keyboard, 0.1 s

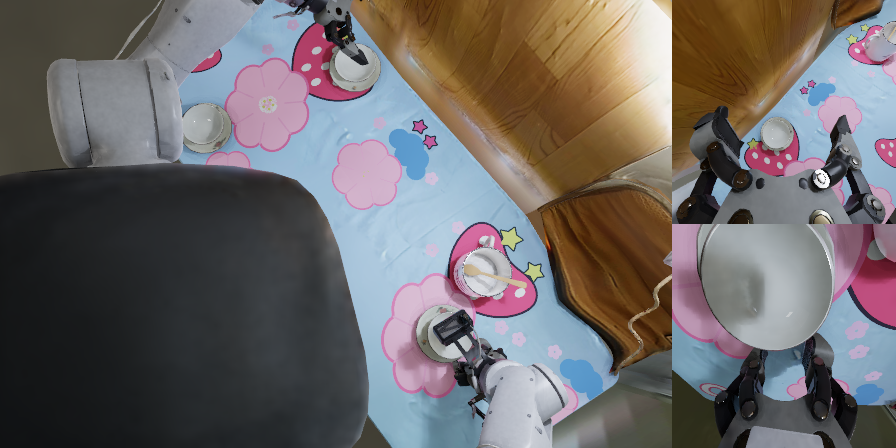R 265 1020 -98, -10 98 15, 86 1 51, 51. L 67 804 488, 79 60 -13, -17 1 -99, 121. Camera 1034, 0 99 17, 100 0 0

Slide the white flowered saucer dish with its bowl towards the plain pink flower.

R> a14 w7 e2 x1
